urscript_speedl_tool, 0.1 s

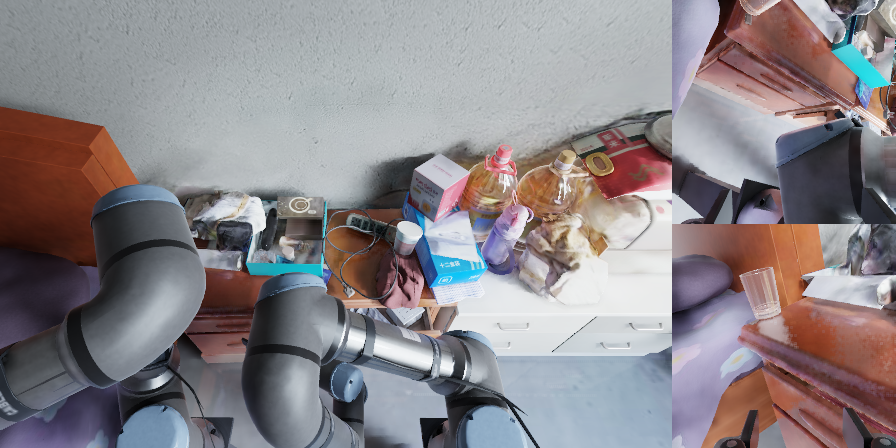R -239 899 375, -82 28 49, 55 22 80, 60. L -550 659 183, 49 76 43, 74 -62 25, 88. Camera 1299, -1 77 64, 100 2 0

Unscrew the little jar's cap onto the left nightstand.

speedl(in_tool([0.229, 0.184, 0.014, 0.00, -0.07, -0.47]), a=5) # right
rq_move(80) # right
speedl(in_tool([0.000, 0.000, 0.000, 0.00, 0.00, 0.00]), a=5) # left
rq_move(0) # left
